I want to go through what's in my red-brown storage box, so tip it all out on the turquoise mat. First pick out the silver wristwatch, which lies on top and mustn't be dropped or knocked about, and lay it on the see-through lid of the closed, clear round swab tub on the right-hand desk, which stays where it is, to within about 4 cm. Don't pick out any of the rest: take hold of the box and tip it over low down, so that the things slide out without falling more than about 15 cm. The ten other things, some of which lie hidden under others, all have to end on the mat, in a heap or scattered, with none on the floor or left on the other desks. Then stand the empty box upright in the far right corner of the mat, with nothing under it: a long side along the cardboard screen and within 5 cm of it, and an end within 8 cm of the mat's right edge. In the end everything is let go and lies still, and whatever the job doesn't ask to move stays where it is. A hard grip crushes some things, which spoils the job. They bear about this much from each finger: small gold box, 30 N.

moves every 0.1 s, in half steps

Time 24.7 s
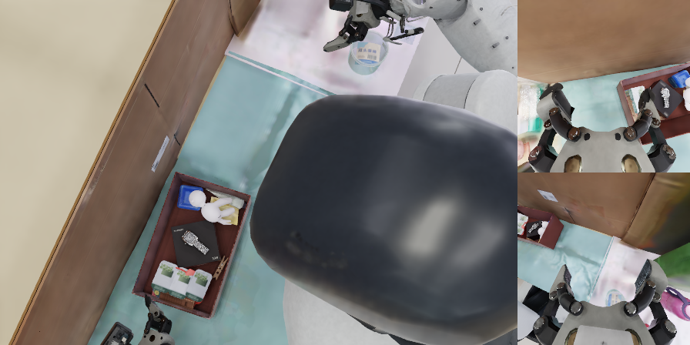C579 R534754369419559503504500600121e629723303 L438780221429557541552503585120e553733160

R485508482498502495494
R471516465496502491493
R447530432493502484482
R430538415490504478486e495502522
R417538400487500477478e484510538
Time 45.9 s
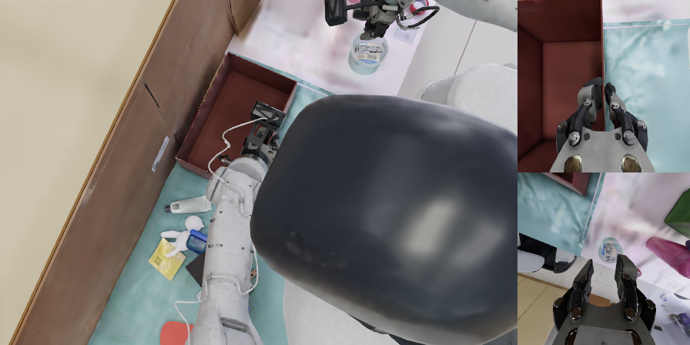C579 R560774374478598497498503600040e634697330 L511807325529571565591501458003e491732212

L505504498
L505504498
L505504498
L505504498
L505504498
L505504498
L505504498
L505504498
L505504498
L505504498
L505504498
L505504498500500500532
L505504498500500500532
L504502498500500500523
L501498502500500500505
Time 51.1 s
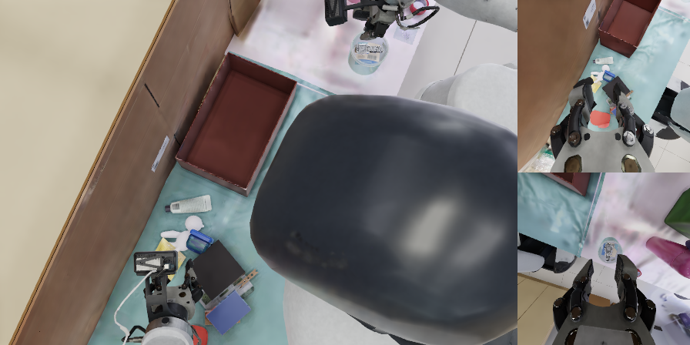C579 R560774374478598497498503600040e634697330 L466762250495571571600501507033e487700131

done
